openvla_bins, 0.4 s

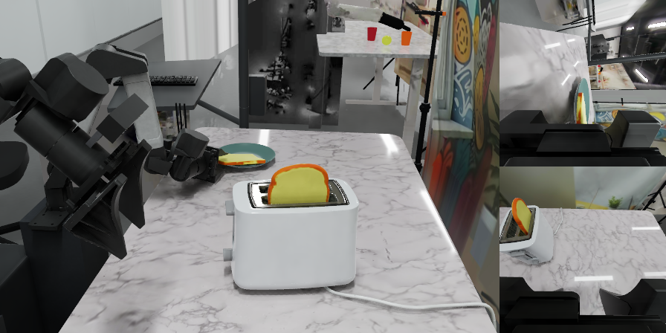R -166 93 668, 71 67 21, -11 40 -91, 74. L -72 -13 1351, 29 -17 94, 19 -96 -23, 44. Camera 561, 0 -92 -40

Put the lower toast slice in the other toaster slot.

128 128 128 128 128 128 255 130 128 131 128 129 129 151
